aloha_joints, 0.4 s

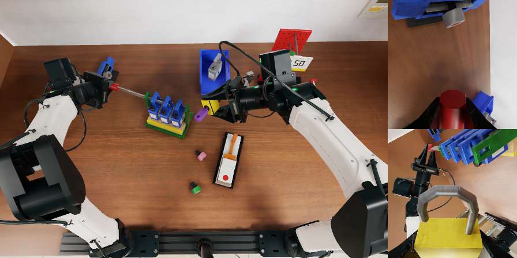R joints 15 96 76 -32 -57 72, 349 -4 237, 10 90 -43, -53 -32 -78, 44. L joints 18 110 76 -18 26 -60, 484 322 121, 66 -26 -70, 65 -26 71, 21. Camera 56 36 790, 37 1 -93, -1 -100 -1
[0.310, 1.920, 1.322, -0.311, 0.455, -1.051, 0.23, 0.260, 1.679, 1.319, -0.560, -0.997, 1.256, 0.47]

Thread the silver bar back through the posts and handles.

[0.250, 1.856, 1.228, -0.267, 0.419, -1.114, 0.08, 0.260, 1.679, 1.319, -0.560, -0.997, 1.256, 0.33]
